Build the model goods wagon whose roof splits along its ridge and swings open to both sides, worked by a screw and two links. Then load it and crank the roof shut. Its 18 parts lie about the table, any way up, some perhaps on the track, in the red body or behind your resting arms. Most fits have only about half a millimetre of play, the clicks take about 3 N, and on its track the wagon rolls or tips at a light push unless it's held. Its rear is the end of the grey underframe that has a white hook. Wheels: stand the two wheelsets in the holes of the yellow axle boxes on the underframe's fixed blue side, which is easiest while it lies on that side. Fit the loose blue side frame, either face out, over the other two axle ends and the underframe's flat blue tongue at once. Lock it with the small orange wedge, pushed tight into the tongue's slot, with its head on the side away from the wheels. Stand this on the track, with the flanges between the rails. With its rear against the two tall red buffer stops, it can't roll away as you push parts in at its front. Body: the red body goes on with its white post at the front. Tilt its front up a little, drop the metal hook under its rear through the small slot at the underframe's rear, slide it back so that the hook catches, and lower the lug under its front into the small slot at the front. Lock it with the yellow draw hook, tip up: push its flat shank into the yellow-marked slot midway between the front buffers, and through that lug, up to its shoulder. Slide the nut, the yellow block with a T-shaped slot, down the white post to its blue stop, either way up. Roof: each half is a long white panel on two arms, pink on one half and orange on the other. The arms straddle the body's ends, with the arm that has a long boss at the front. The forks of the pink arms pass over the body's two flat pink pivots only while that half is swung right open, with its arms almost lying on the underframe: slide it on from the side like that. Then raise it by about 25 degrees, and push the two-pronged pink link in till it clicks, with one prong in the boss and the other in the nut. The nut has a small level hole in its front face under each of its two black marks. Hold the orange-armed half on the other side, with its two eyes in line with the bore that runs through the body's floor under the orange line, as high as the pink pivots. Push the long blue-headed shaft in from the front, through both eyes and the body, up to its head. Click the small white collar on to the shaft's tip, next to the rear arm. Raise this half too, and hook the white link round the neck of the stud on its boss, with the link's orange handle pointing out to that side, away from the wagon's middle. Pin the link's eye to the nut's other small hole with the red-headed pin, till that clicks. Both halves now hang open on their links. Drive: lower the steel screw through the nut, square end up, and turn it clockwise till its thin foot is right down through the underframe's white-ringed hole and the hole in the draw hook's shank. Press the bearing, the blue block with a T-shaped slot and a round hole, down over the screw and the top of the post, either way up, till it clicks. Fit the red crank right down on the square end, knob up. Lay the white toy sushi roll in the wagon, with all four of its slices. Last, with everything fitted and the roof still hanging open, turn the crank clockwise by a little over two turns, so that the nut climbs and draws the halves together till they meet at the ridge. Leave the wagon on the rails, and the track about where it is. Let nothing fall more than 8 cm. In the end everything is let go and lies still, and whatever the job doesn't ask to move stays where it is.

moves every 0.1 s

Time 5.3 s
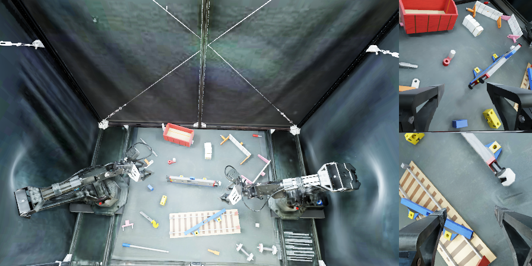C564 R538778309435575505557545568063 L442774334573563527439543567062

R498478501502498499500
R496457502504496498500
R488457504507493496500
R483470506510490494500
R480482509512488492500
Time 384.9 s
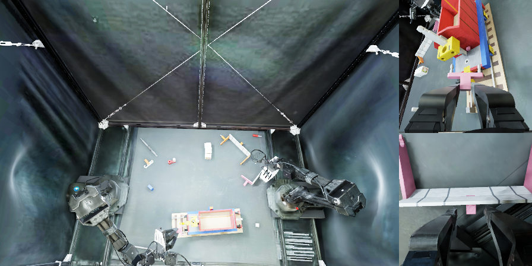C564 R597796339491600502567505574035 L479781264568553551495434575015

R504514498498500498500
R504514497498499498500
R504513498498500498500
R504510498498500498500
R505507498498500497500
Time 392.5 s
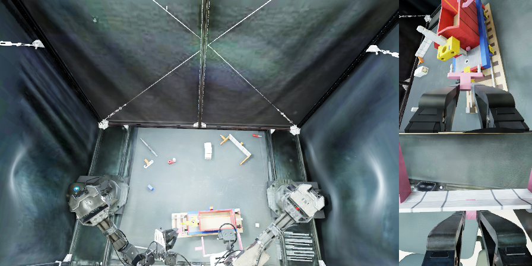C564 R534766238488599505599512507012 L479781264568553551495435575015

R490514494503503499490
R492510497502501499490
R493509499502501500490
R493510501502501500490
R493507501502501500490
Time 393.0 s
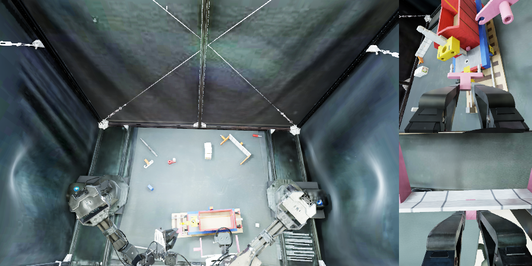C564 R532775236492599509600507506012 L479781264568553551495435575015

R493504501
R493502501501501501490
R494501502
R493500501500501501490
R493500501500501501490
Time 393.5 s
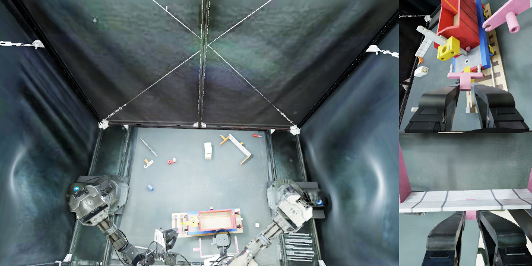C564 R531779236494599511600505506012 L479781264568553551495435575015

R493499502
R493496502
R494493502
R494492502
R494492502
R494492502
R494493502
R495493502
R494492502
R495492502
R494491501
R495492502
R494492502
R494492502
R495492501
R495492502
R495492502
R495492502
R495492502
R495492502
R494492502
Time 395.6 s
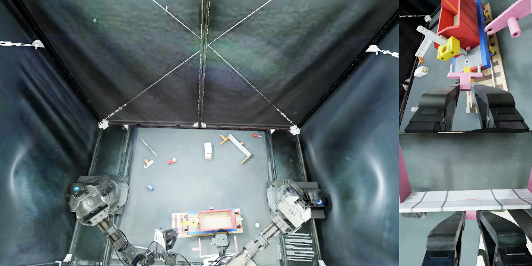C564 R531780236495599512600505505012 L479781264568553551495435575015

R495493501
R497493501
R498493501
R498493501
R498494501
R498494501
R498493501
R498494501
R498493501
R498494500
R497493500
R498493501
R498494501
R498494501
R499497504500500500490
R499498508
R499500510
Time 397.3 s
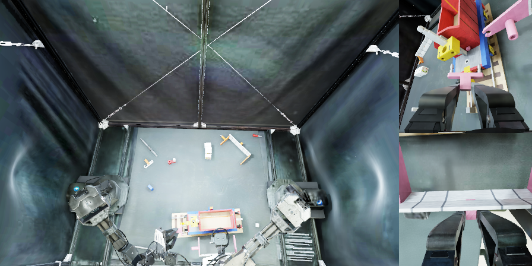C564 R530781237495599511600505504012 L479781264568553551495435575015

R501501510
R502499509501499501490
R502497508
R501497509
R501497509500499500490
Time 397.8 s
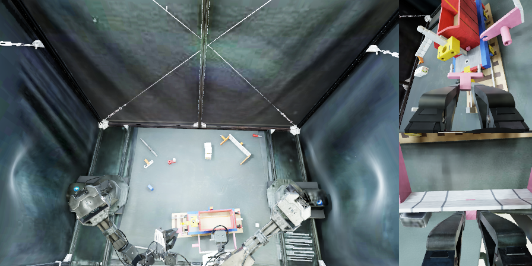C564 R530783240495599512600505505012 L479781264568553551495435575015

R500497507
R501495504
R502495503
R502495502
R502495501
R502495502
R501495502
R502495501
R502495502
R501495502
R501495502
R502496502
R502495501
R501495502
R502495502
R502495502
R502495501
R501495502
R501495502
R502495501
R501495502
R501495502
R501495502
R498491503499500501490
R494487504499501502490
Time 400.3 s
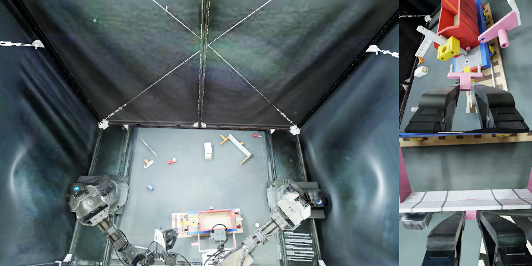C564 R529782241495599512600504505012 L479781264568553551495435575015

R494492505499503501490
R495498504500504500490
R496499502500503500490
R497499502500504500490
R497500502500504500490
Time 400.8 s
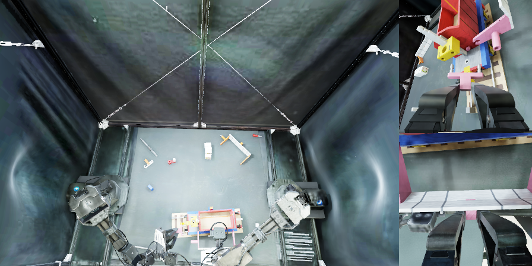C564 R528781243496599512600504501012 L479781264568553551495435575015

R500498501500503501490
R504497501
R504497500
R506496500
R504497500
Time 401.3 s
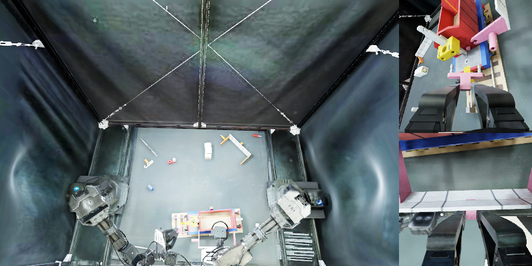C564 R529782243496599512600504498012 L479781264568553551495435575015

R503497499
R502498500
R501499500
R501498500
R501498500
R501498500
R502498500
hold
hold
R501498500
R501498500
R500498501
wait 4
R503498500500498500490
R505498502500497500490
R505498501500496500490
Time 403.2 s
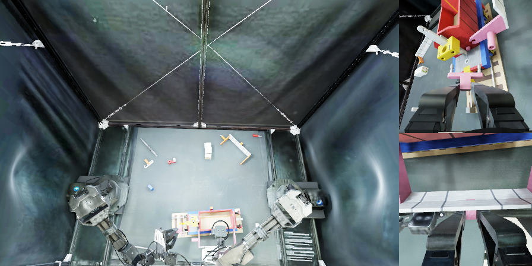C564 R529781244495599512600505500012 L479781264568553551495435575015

R505499501500496500490
R505500501500496500490
R505501501500497500490
R503501503500497500490
R503501504
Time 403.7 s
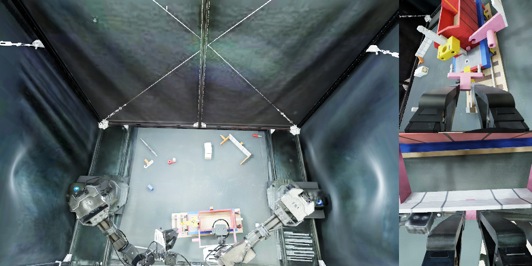C564 R530781246493599512600506505012 L479781264568553551495435575015

R501501505
R500501505
R500501505
R499502507
R498502506
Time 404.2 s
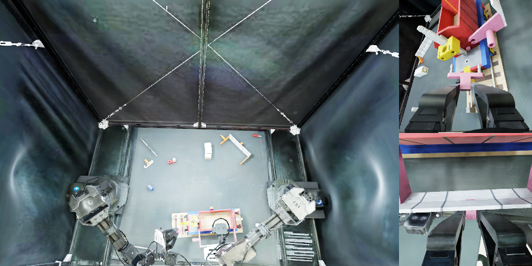C564 R531781247493599511600506506012 L479781264568553551495435575015

R499502505
R500502502
R500503500
R500503500
R500503500
R500503500
R500503500
R500503501
R500503500
R500502500
R500502500
R500503500
R499502501
hold
R500502501
R500503500
R500504500501500499490
R500506501
R500508501
R499510502502501498490
R500511502502501498490
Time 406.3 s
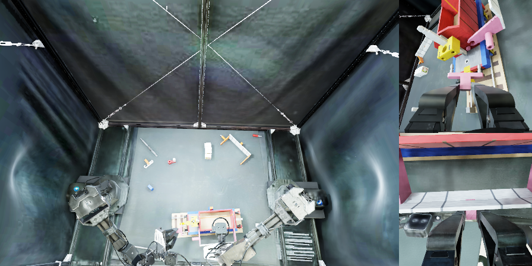C564 R530782247493599512600506506011 L479781264568553551495435575015

R500511502
R499509501
R500509501
R500508501
R500508502
R500507501
R500507501
R500507501
R500508502
R500507502
R500507501
R500507502
R500507501
R500508502
R500507501
R500507501
R500507501
R500507501
R500507502
R500507501
R500507501
R500508502
R501507502
R500508502
R500507501
R500507501
R499506501
R500506501
R500506501
R500506501
R500506501
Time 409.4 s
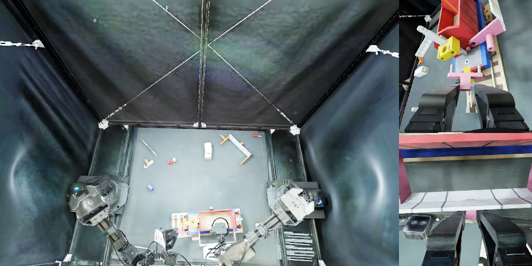C564 R530783247494599513600506505011 L479781264568553551495435575015

R500507502
R500505501
R500503500
R499503500
R499503501
R499503500
R500503500
R500503501
hold
R499502501
hold
R499503500
R499503500
R500502501
R500502501
R499503500
R499503500
R499502501
R499502500
R499502501
R500503500
R499503500
R499502500
R500503500
R500503501
R500503500
hold
R499502500
R500502501
R500502501
R499502500
hold
R499502501
R498503503500502500490
R499501505
R500499507500501500490
R500499508
R499498509
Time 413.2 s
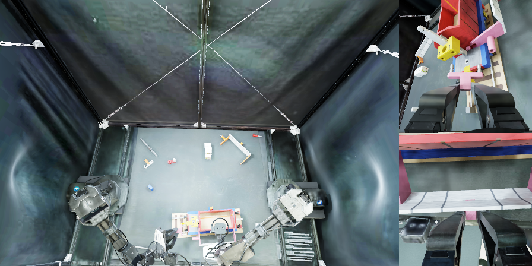C564 R530784248494599513600505505012 L479781264568553551495435575015

R499499509
R499498509
R500498507
R500498506
R500499504
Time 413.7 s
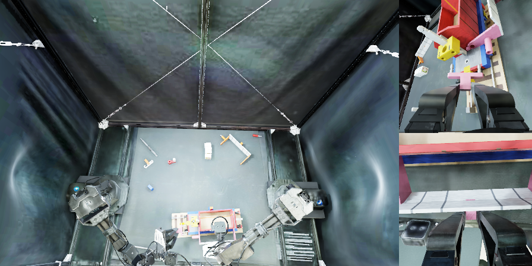C564 R530784249494599513600505505012 L479781264568553551495435575015

R500500504
R500500504
R500499504
R500500505
R500500504
R499499504
R500500504
R500499504
R500500504
R500499504
R500500504
R500499504
R500500505
R500500504
R501498503499501499490
R501495502498501500490
R500494501497500500490
R501494499497500500490
R501493498496500500490
R501493498495500501490
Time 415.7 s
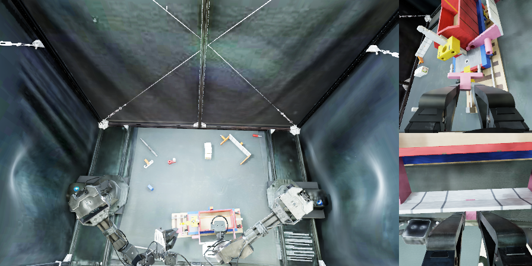C564 R530784249495599510600504504012 L479781264568553551495435575015

R501492497494500501490
R501493498495499501490
R501494499496499501490
R502495499
R501495499
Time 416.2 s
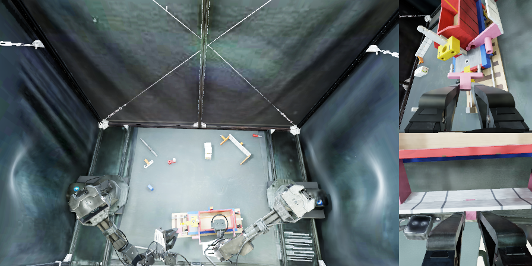C564 R530783249495600506600505504011 L479781264568553551495435575015

R501496498499500500490
R500497498
R501498499
R500496498
R500496498
R500496498
R500496498
R500497498
R500497498
R500497498
R500497498
R500496498
R501497498
R500496498
R499496499
R499495499
R499495501
R501496504501500500490
R501495504
R501495504
R500497501
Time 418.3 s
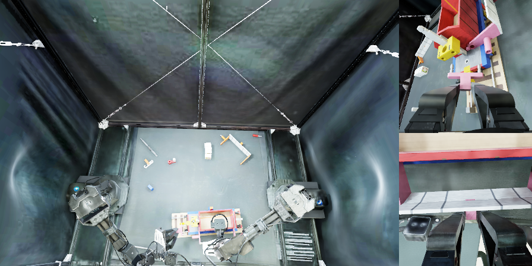C564 R530783250495600507600504505012 L479781264568553551495435575015

R499500500501501500490
hold
R499500500502500500490
R499500500
R499500499502500501490
R499500499
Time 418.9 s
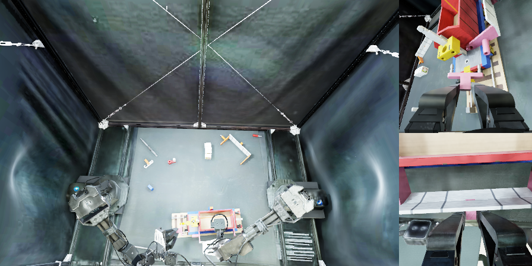C564 R530784250496599509600504504012 L479781264568553551495435575015

R500500498502500501490
hold
R499500498
R500498498
R500497499
R500497499
R500498499
R500498499
R500497499
R500497499
R500497499
R500497499
R500498499
R500498499
R500497499
R500497499
R499498499
R500498499
R500498499
R500496500498500501490
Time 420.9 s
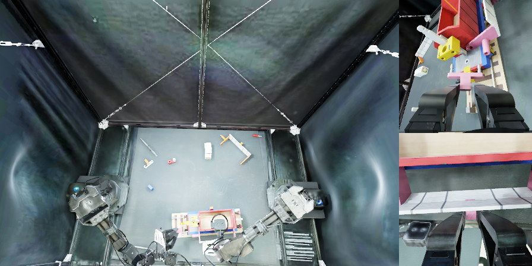C564 R530784251495599511600504504012 L479781264568553551495435575015

R500495502
R501496503
R500495504498500500490
R500495504
R500495505498501500490
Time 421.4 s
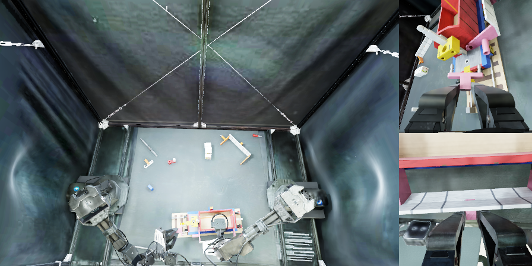C564 R530783251495599510600504504012 L479781264568553551495435575015

R500495505
R500496506
R499496506
R500497505
R499497504
R499498504
R499498504
R499498503
R499499503
R499499503
R499499503
R499499504
R499499503
R498499503
R499499503
R499499503
R498499503
R499499503
R499499503
R498500504
R497501504501502500490
R497501503
R498502501502502500490
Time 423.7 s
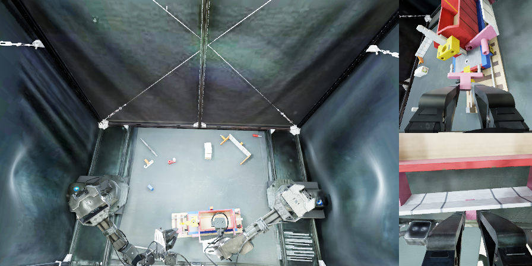C564 R530783252495599509600504504012 L479781264568553551495435575015

R498503501503502500490
R498502500
R498503499
R498503499502501500490
R498502499
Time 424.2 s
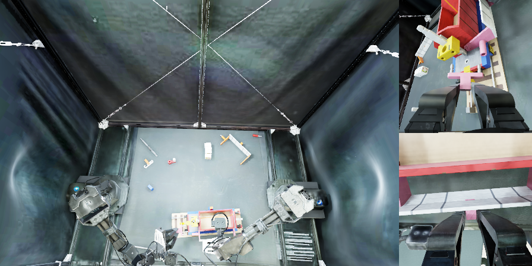C564 R530783252496599512600504502012 L479781264568553551495435575015

R498502500502501500490
R497502501
R497502502502501500490
R497503503
R497502502
